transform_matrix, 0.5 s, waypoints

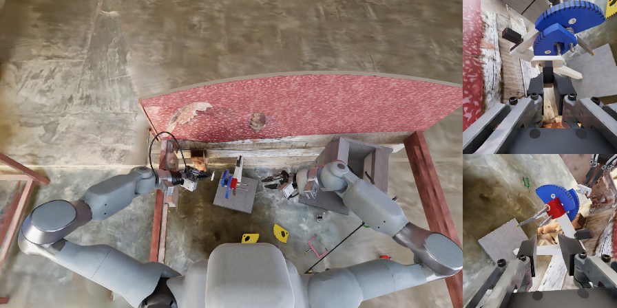R 395 -117 466, 13 75 -65, 59 47 66, 28. L 448 123 438, 28 -77 -57, -68 26 -68, 12. Camera 53 30 1549, 40 -1 -91, -1 -100 0
right matrix: -0.795 0.593 0.130 0.395 0.470 0.465 0.750 -0.117 0.384 0.657 -0.648 0.466; gripper: 0.028
left matrix: -0.678 -0.681 0.277 0.448 -0.577 0.259 -0.775 0.123 0.456 -0.685 -0.568 0.438; gripper: 0.012

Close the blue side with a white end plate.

right matrix: -0.794 0.593 0.133 0.396 0.471 0.463 0.751 -0.117 0.384 0.659 -0.647 0.466; gripper: 0.029
left matrix: -0.652 -0.708 0.272 0.449 -0.560 0.208 -0.802 0.101 0.511 -0.675 -0.533 0.416; gripper: 0.000
